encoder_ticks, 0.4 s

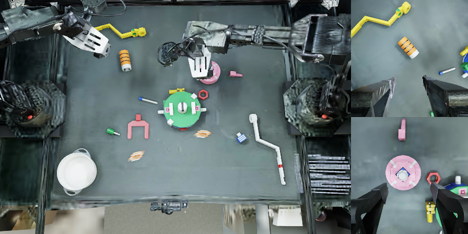R joints -17 20 1 -3 82 -14, 120 -107 105, -2 -25 -97, -100 2 1, 66. L joints 29 -23 36 1 60 -31, 142 225 181, 15 -25 -96, -51 -85 14, 40. Camera -264 -1 990, 24 0 -97, -1 -100 0
1854,2277,2057,2016,2983,1886,66,2380,1791,2457,2059,2726,1690,40

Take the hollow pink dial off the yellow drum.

1837,2280,2060,2013,2992,1882,67,2380,1791,2457,2059,2726,1690,41
